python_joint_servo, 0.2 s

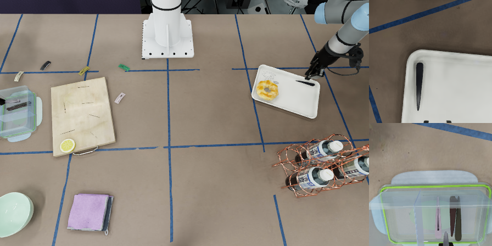R joints 71 -99 87 -51 150 111, 411 -663 97, -7 34 -94, -98 -22 0, 8. L joints -49 -68 -108 -129 -124 -123, 325 626 93, 0 -1 -100, 94 -34 0, 24. Camera 853 1 810, -41 6 -91, 6 100 4
right.servo_j([1.237, -1.724, 1.512, -0.886, 2.612, 1.939])
right.gripper.move(0.008)
left.servo_j([-0.858, -1.190, -1.880, -2.247, -2.165, -2.139])
left.gripper.move(0.024)

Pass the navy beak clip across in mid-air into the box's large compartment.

right.servo_j([1.175, -1.682, 1.356, -0.681, 2.582, 2.042])
right.gripper.move(0.000)
left.servo_j([-0.843, -1.181, -1.714, -2.419, -2.139, -2.120])
